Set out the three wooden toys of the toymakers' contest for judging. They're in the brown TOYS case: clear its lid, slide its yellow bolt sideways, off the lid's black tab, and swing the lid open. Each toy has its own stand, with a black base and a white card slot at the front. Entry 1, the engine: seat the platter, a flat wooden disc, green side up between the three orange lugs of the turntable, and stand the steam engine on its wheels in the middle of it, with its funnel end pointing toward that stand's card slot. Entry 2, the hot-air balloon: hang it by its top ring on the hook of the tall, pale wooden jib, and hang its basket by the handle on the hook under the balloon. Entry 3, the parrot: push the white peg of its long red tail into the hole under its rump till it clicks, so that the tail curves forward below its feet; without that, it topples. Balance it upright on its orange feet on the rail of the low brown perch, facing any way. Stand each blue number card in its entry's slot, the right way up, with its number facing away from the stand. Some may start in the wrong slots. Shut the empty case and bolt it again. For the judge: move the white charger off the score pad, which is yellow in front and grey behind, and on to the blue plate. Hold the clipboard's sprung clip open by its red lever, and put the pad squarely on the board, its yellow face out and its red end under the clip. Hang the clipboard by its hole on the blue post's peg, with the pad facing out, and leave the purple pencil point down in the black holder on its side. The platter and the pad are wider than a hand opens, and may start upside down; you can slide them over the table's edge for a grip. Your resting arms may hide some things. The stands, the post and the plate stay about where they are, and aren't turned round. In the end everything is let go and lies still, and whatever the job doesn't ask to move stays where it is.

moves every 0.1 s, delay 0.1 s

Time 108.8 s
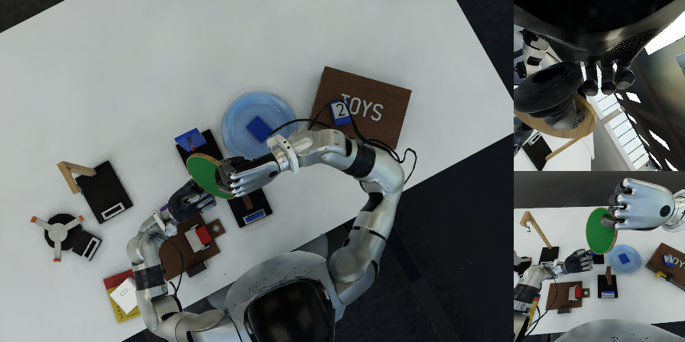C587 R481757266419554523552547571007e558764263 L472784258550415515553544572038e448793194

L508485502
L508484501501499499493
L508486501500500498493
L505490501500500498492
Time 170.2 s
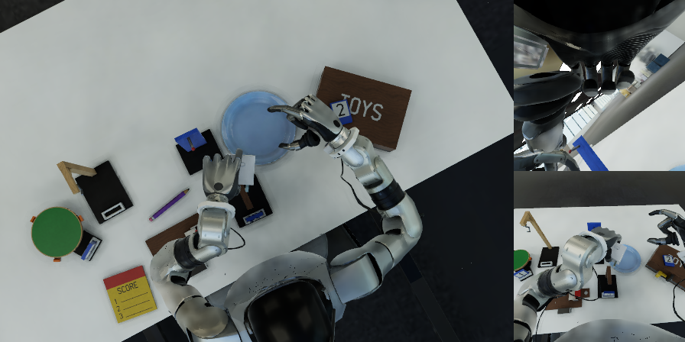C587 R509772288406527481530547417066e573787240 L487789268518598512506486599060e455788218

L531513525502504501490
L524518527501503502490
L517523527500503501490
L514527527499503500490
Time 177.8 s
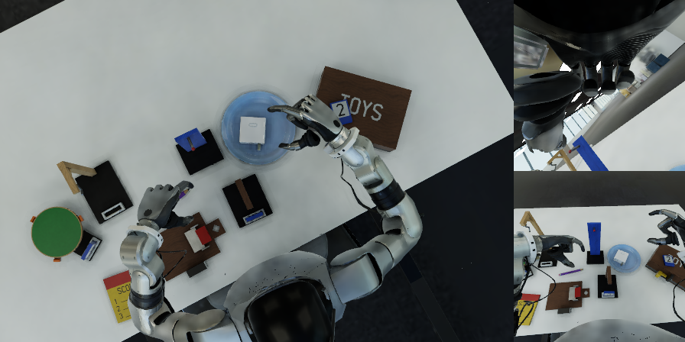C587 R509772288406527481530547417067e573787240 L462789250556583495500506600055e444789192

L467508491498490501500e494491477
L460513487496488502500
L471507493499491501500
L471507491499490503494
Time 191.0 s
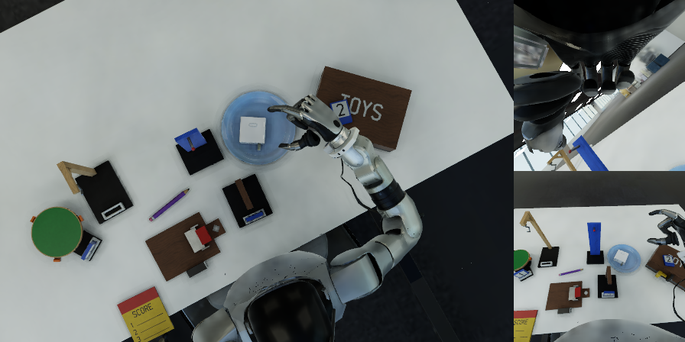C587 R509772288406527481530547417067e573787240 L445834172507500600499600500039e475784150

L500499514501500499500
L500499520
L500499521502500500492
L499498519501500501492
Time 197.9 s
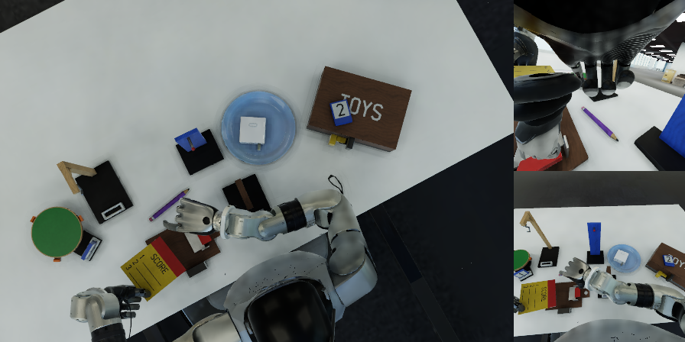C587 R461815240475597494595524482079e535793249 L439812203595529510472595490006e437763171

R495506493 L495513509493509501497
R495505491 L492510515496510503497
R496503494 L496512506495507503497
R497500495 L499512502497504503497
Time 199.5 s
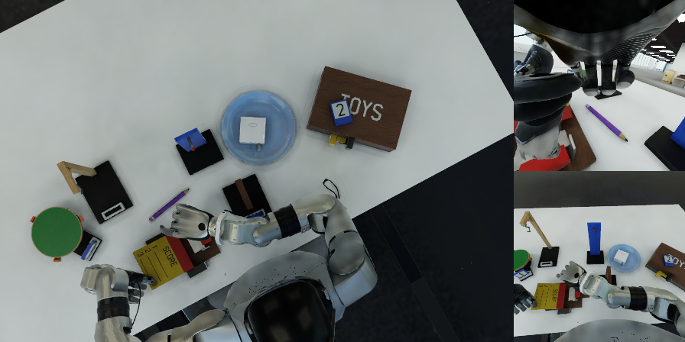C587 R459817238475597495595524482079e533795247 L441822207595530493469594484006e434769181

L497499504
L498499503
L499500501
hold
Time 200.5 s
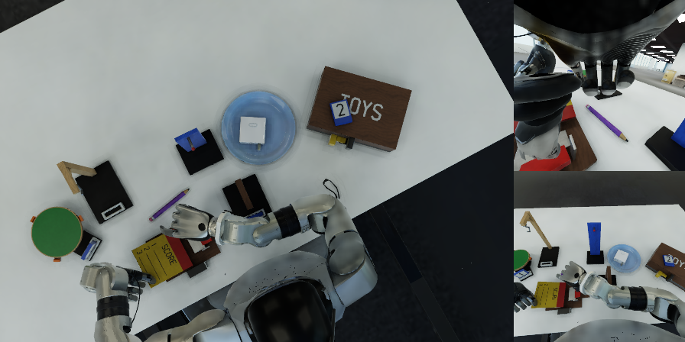C587 R458817238474597495595524483079e533795246 L440822208595532493468594486006e434768182

R502512501
R503515503
R503515502 L501499500501500499497
R503514503
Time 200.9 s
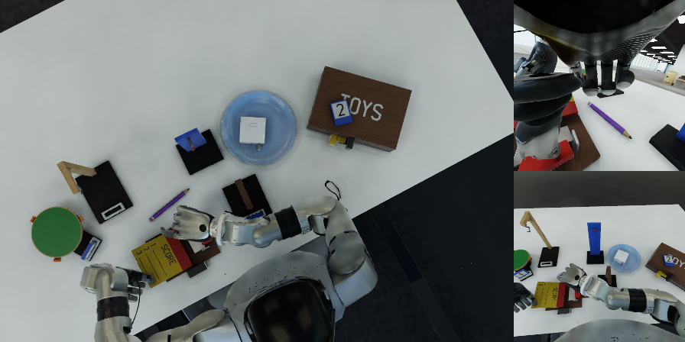C587 R458820237473596495595526484080e533795246 L440822208595532494467594486006e434769181

R504515504
R505514504 L501500500
R505513503 L502502501
R505511503500500497500 L504504502
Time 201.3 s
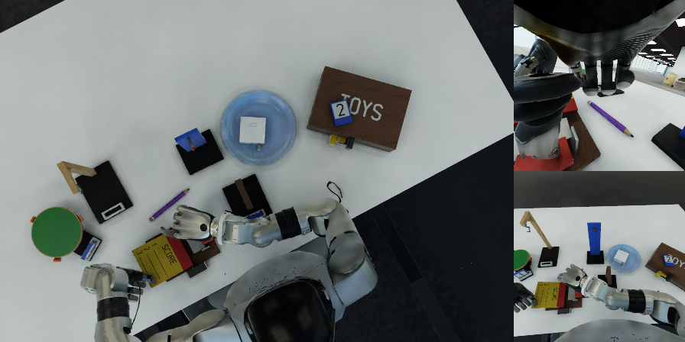C587 R458822237471596496595528484080e534796245 L441822208595532494468594487006e434769181

R505510503500500497500 L506506503
R505509503500501496500 L509506504
R506510503500501496500 L510505505
R506510503500501496500 L510503506
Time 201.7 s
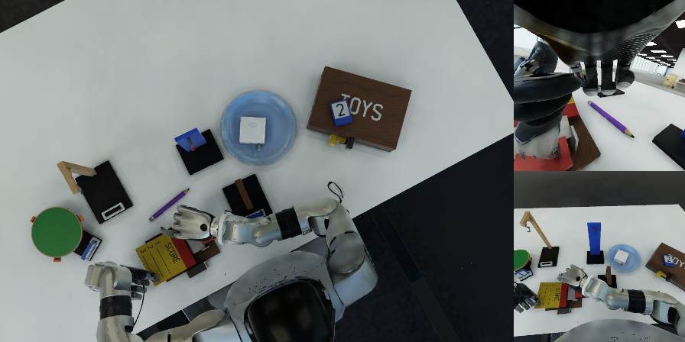C587 R458822237471595496595529485080e534796245 L443824209595532494468594487006e435770182

R506509503500501496500 L509502506
R505509503500501496500 L508501504
R505509502500501496500 L508501504
R505509502500501496500 L508501505
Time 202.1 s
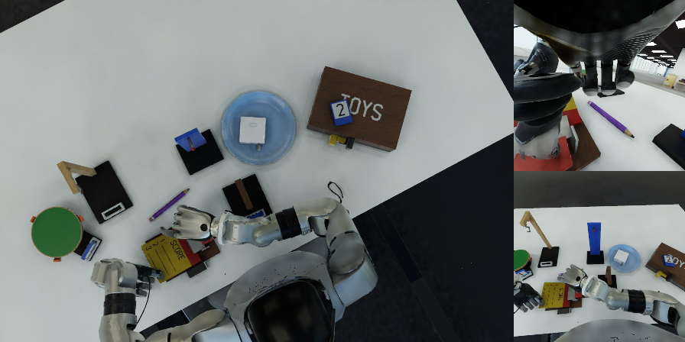C587 R458822237470595496595529485080e534796245 L445824210595532494468594486006e435772183

R505508502500501496500 L507501505
R505508502500501496500 L506501504
R505508502500501496500 L505501503
R505508503500501496500 L504500502
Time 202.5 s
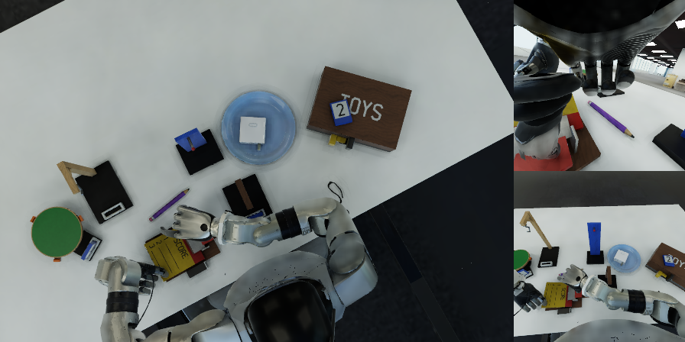C587 R458822237470595496595529485080e534796245 L447825211595532494468594486006e435772183

R505508503500501496500 L503500502
R505508503500501496500 L502501501
R505508503500501496500 L502501501
R505508503500501496500 L502501501
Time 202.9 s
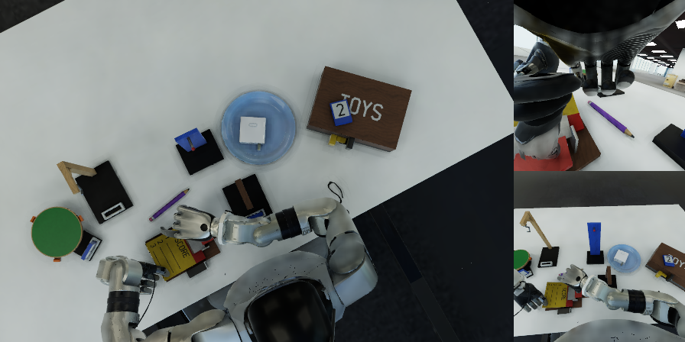C587 R458822237470595496595529485080e534796245 L448825211595532494468594486006e435773183

R505508503500501496500
R505508503500501496500
R505508503500501496500
R504507501499501497500
R504507501499501497500
R504506501500501497500
R504506501500500497500
R504507502500501497500
R504507502500501497500
R504506501500501497500
R504506501500500497500
R504507502500500497500
R504507502500500497500
R504506501499501497500
R504505501
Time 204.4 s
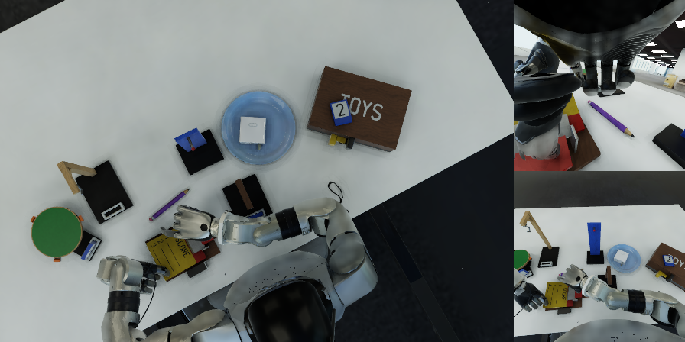C587 R458822238470595496595529485080e534796245 L448825212595532494468594487006e435773183

R504506502
R504504502500501497500
R504501502500501497500
R503497501500501497500
R502492500
R496492498
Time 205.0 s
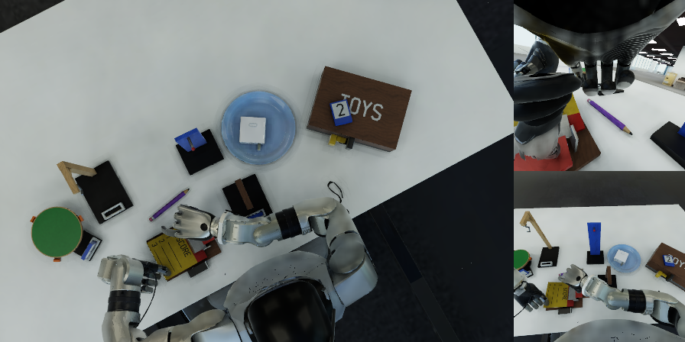C587 R459823238475597496596524484080e533796245 L449825212595531494468594487006e435773183

R490492495 L498499499
R482493492 L498499499
R478495492 L498499499
R481498493 L498499499500499501514
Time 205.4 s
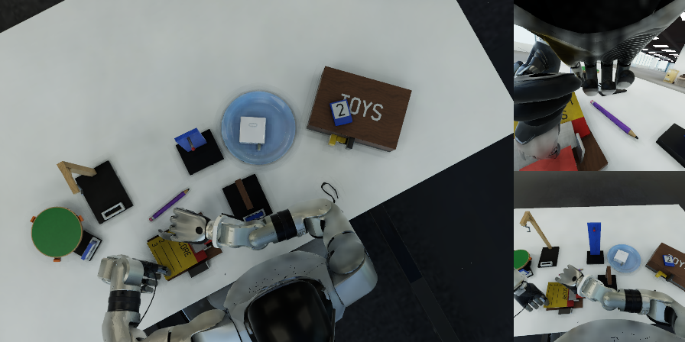C587 R456822235476597495596523484080e531796244 L448825212595531494468594487006e435773183

R487500496 L499499500500500501508
R493503499 L499499500501500500511
R495504499 L500500501501500500508
R497506499 L500500501501500500509
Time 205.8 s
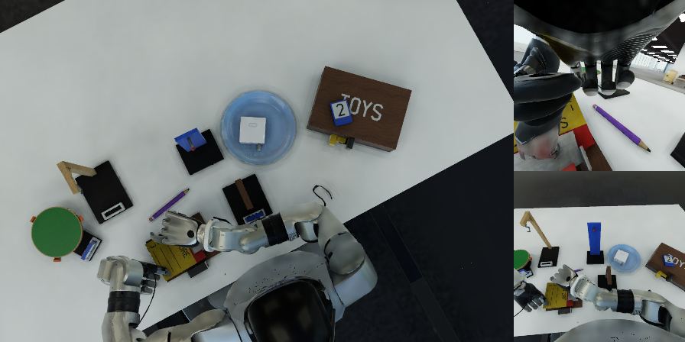C587 R452822234474597496595524483080e527796242 L448825211594532494467594487012e435773183

R499508499 L501500501500500499506
R500507499
R502507499
R503507499 L500500500
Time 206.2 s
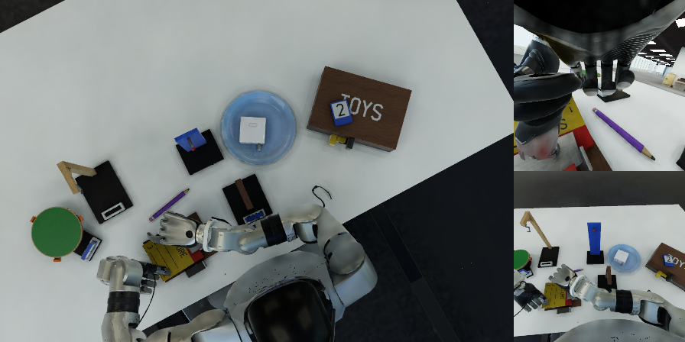C587 R451822234471596496595528484080e526796242 L448825212594533494467593487017e435773183

R503507499 L499500499
R503507499 L493499496
R503507499499500497500 L487499493
R504507499499500497500 L488500493
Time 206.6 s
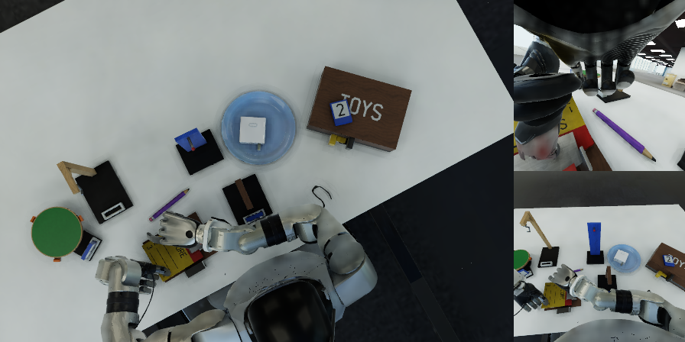C587 R450822234471596496594528484080e526796242 L447825211595531494469594488018e435772183

R504507499499500497500 L487501492
R504506499499500497500 L486501492
R504507500500500497500 L486501492
R504507500500500497500 L486501492499499503500
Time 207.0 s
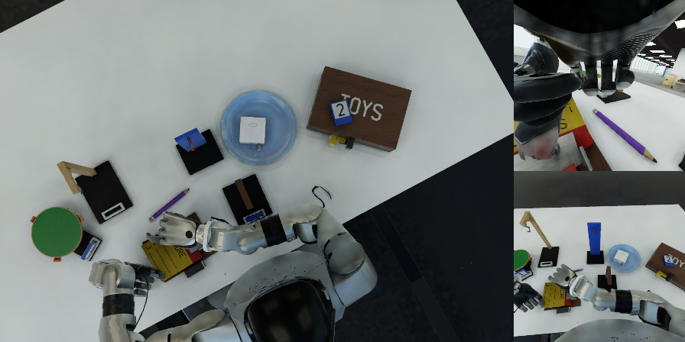C587 R450822234470595496594529484080e526796241 L444824210595529494470595489018e435771182

R504507500500500496500 L487501492499499503500
R504507500499500496500 L487501493499499503500
R504507500499500497500 L487501494
R504506500 L489501494
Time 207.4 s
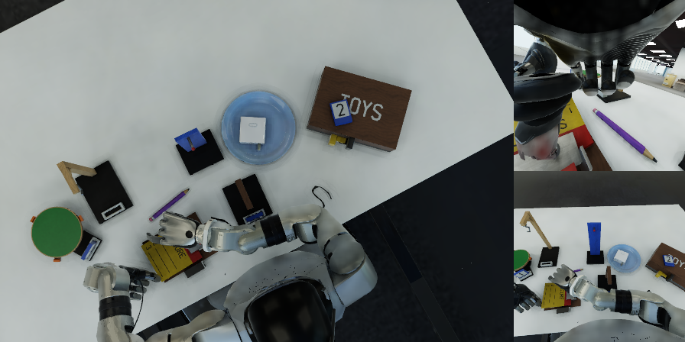C587 R450822234471596496595528484080e526796241 L442824208595529494470595488018e435771181

R503505500 L491501495
R503504500 L493501496499500503500
R503504500 L494501496499500503500
R503504500 L495501496499500503500
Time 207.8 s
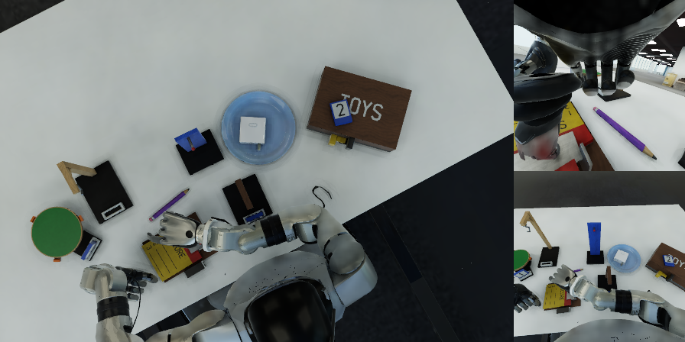C587 R451823234472596496595527484080e526796241 L440824208595529495470595489018e435770181

R503504500 L495501496498500503500
R503504500 L495501497499499503500
R503504500 L496502498
R503504500 L498501499
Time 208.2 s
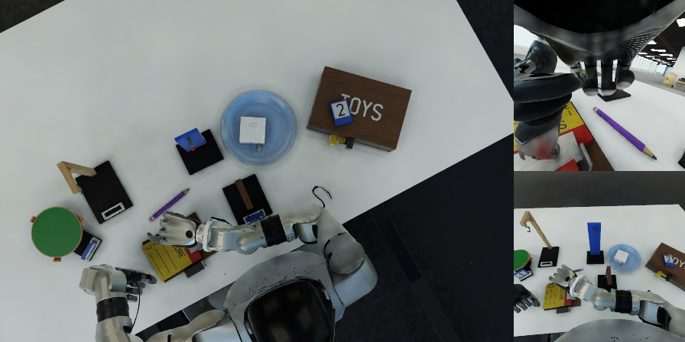C587 R451823234472596496595527484080e526796241 L440824207595530494469594488018e435770181

R503504500
R503504500
R503504500
R503504500
R503504500
R503501500 L501498504502501501507
R503497500 L502495509504501503507
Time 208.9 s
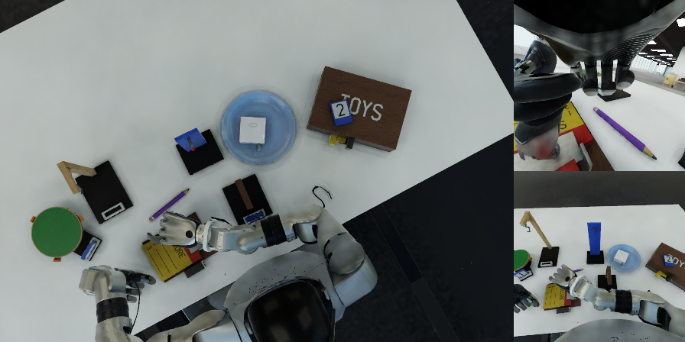C587 R451823234472596496595527484080e526796242 L439825207595532495468594488019e435770181

R506487500 L505489519509502506510
R507476501 L507485526514502508507
R509465507497501504500 L508483528517504510510
R510456512496501510500 L507482526518505510508
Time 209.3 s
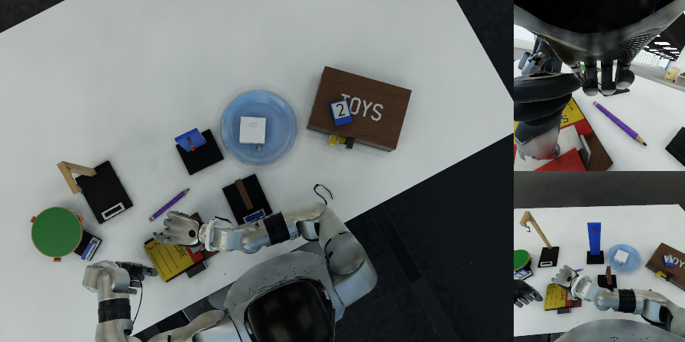C587 R455819235478597495596521483080e529795244 L440821214591542498459591501029e435769180

R507465510496501510500 L505486520514504508505
R509466511495500513500 L504488516513504506507
R512466515493500515500 L503489514513505506507
R516465520492501516500 L504489513513506506505
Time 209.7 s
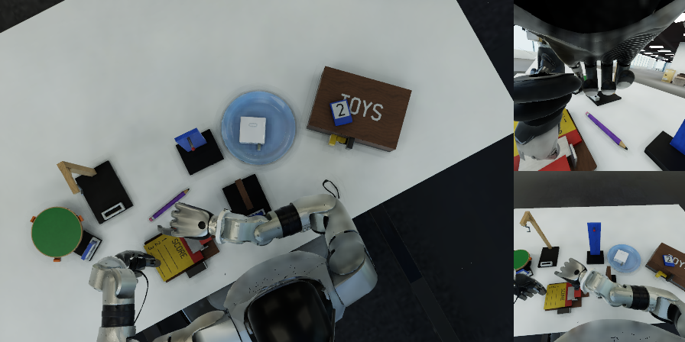C587 R459812240470595491594527480080e534794247 L441817218587549501452586514035e435768178

R515462519491500517500 L504489512514506507508
R516461520491501518500 L504489511515507507508
R516462521492501517500 L504490510515507506505
R516461521492501518500 L504490510515508506508
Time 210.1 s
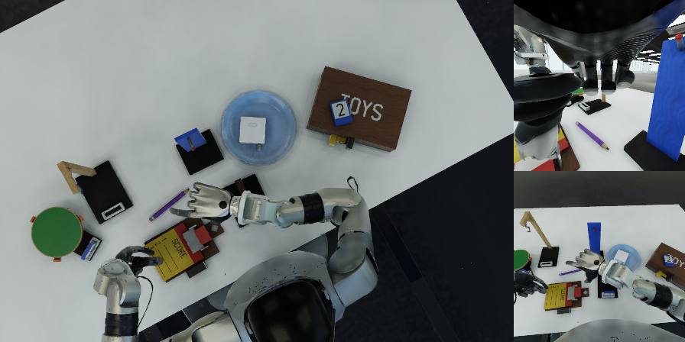C587 R467804248457589483589538474080e546793250 L442815220583555503446580528042e436768174

R517461522492501518500 L504491508515508506507
R518462522492501517500 L503491507515509506505
R518461522493501518500 L502491506516509507508
R519461523493501518500 L502492505516509507508
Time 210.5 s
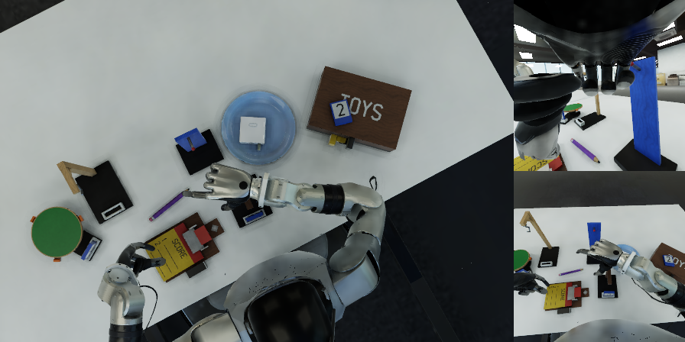C587 R475794256442578475580549467080e556790250 L443813221580560505445570545049e439769168

R519463523493501517500 L502492504515509507505
R519463525492502517500 L501492503516509507508
R520463526492502517500 L501493501516510507508
R518466523493502516500 L501494501515509507505
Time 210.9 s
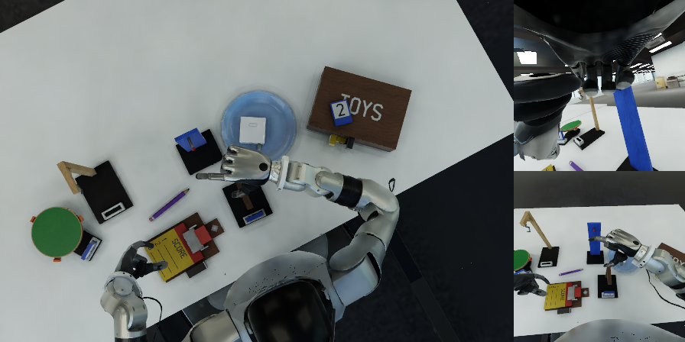C587 R481786263432567469573556461080e561788250 L444812220577564507445560558056e442770163

R515471519495502513500 L502494500516511508508
R513474516496502512500 L503496497518512509508
R508480511498502508500 L504498494519513510512
R504486507500501506500 L503499493520513511509
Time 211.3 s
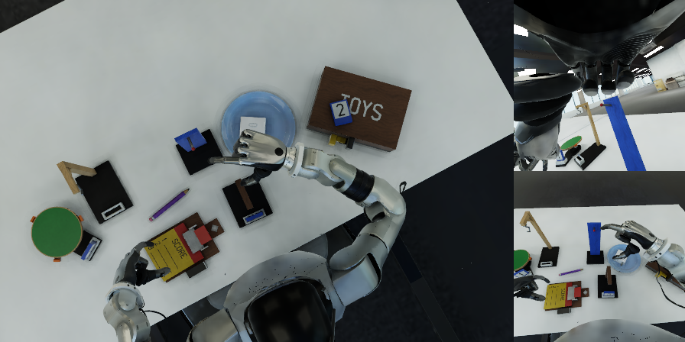C587 R486779269425556466565561455080e564786250 L444811219572568510448544573065e449771157

R502490504501501504500 L505501494519513512512
R501490503501501504500 L507502494518513513510
R501490503501501503500 L511505496515512514509
R501490503501501503500 L514508498514511515505
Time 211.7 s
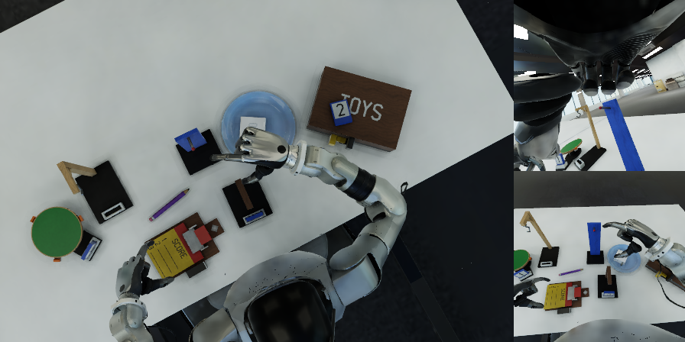C587 R486778269424555466564562455080e564786250 L445812217564575516454520587078e456774151

R500492502501500503500 L520512504511510517500
R500494501 L524514508508509518500
R500497500 L528514517503507520500
L530514523500505521500
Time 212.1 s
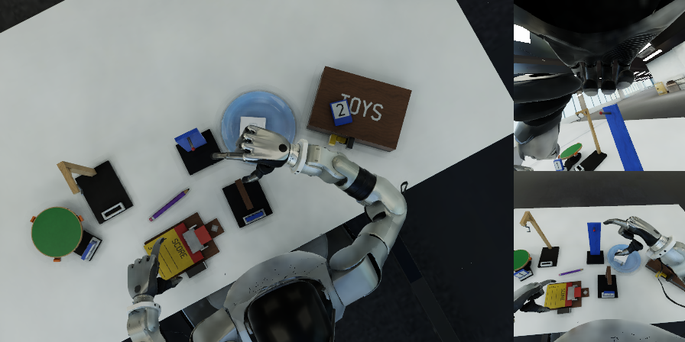C587 R486776270422553466563564455080e564785250 L450817218548585519462501592080e462778150

L523511524498502520500
L518507522496500518500
L498500508496500511500
L483494498497500506500
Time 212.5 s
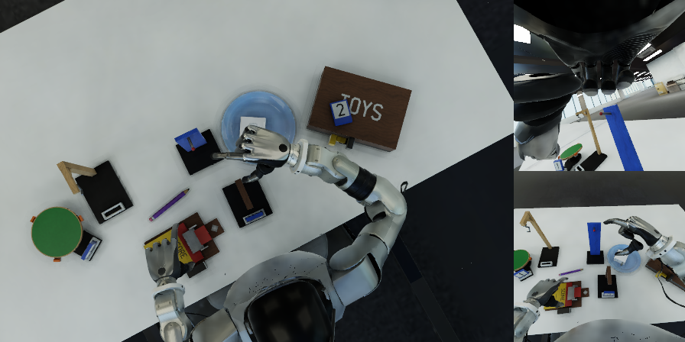C587 R486776270422553466562564455080e564785250 L456820226527595515465495593080e464785153

L484494493
L492495497
L498496498e504500498
L509500502e509507501
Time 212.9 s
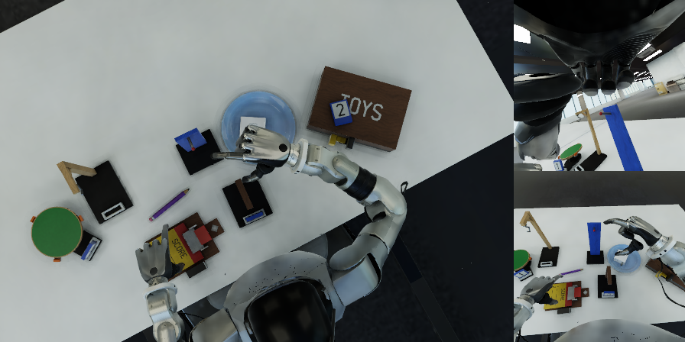C587 R486776270422553466562564455080e564785250 L450819225522597513465496593080e461784154

L518503506
L523505508
L522503507
L520502506
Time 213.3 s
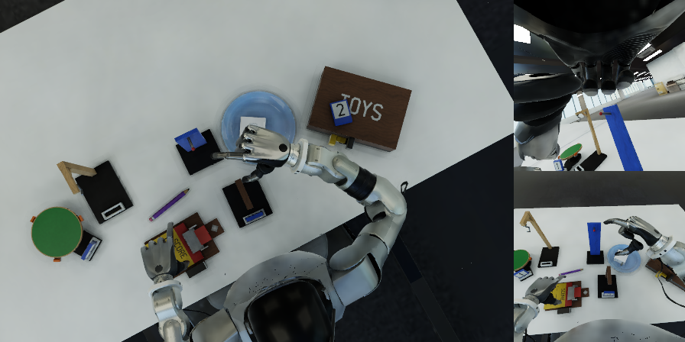C587 R486776270422553466562564455080e564785250 L453821226523597513464496593080e464786155

L515500504
L513500504
L513500504
L515499505
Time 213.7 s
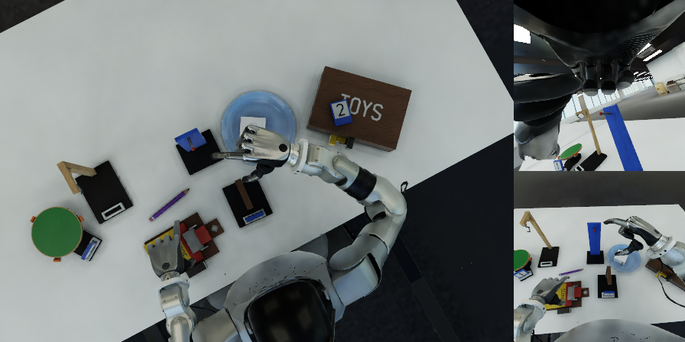C587 R486776270422553466562564455080e564785250 L456822227522597512464497593080e465788156

L515499505
L515499505e513508503
L512499504e512507502
L510498503
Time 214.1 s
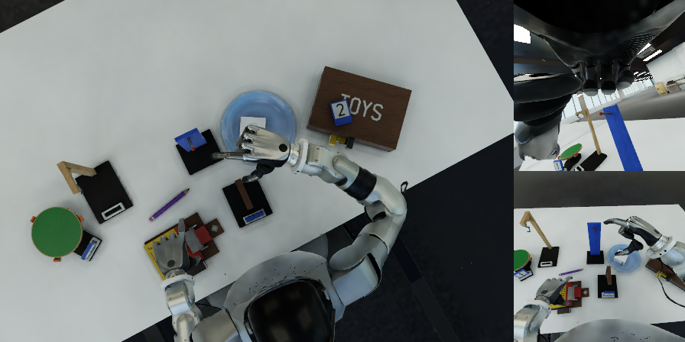C587 R486776270422553466562564455080e564785250 L459822228523597512464497593080e467790157

L507497502
L506497502
L507497502
L507497502
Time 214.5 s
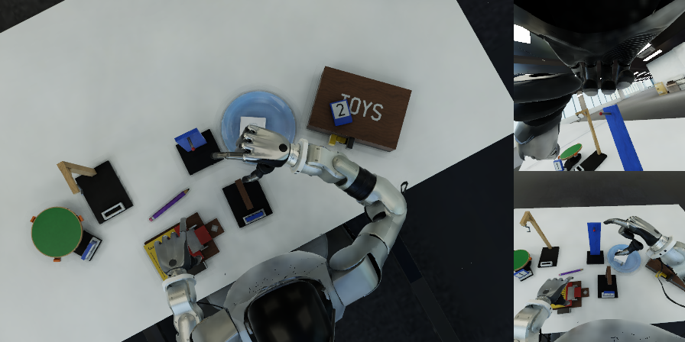C587 R486776270422553466562564455080e564785250 L460823229522597512464497593080e469791157

L506497501
L504498501
L502499500
hold
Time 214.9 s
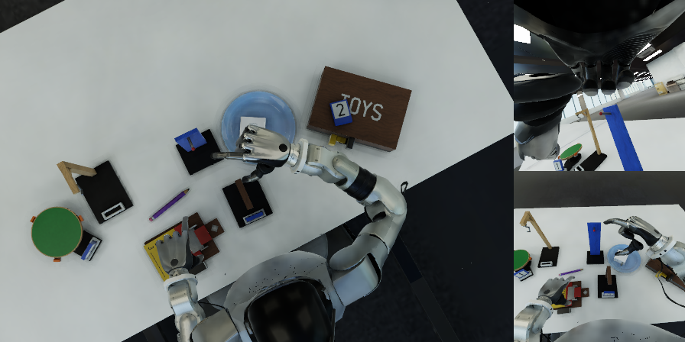C587 R486776270422553466562564455080e564785250 L461822229523596513465496594080e469791157

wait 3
L501503500
L503507501
L505513502
L506519501
L506520502500500501500
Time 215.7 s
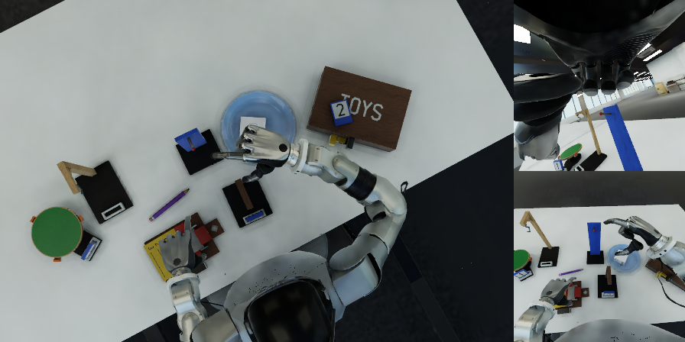C587 R486776270422553466562564455080e564785250 L462824229524596514465495594080e470792158

L505518502
L503513501500501501494
L502509501500501501494
L501505501500500501494
